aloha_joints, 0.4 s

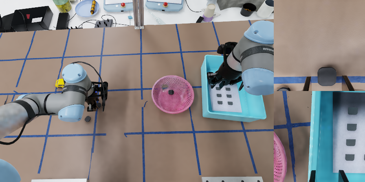R joints 78 -87 116 -118 -90 -7, 483 -335 154, 0 0 -100, -10 -100 0, 34. L joints -91 -107 -125 -38 92 88, 464 232 26, 0 0 -100, -100 -1 0, 42. Camera 167 -10 806, 42 4 -91, -2 -100 -5
[-1.595, -1.861, -2.180, -0.659, 1.602, 1.532, 0.48, 1.365, -1.522, 2.023, -2.068, -1.569, -0.113, 0.38]

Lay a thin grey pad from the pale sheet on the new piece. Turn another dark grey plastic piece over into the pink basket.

[-1.595, -1.861, -2.180, -0.659, 1.602, 1.532, 0.48, 1.204, -1.356, 2.241, -2.448, -1.571, -0.274, 0.39]
